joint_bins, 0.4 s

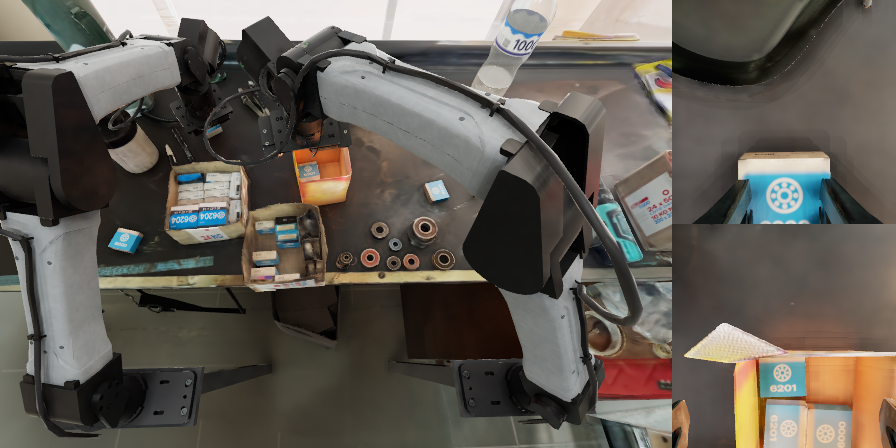R joints 44 133 122 -57 14 31, 414 38 110, 41 8 -91, 18 -98 0, 97. L joints -9 141 115 -46 -17 -43, 544 271 18, 33 25 -91, 59 -81 0, 35. Camera 52 -2 548, 41 -3 -91, -2 -100 2

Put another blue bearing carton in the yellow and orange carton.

125 110 118 121 127 126 232 120 117 132 111 126 123 80
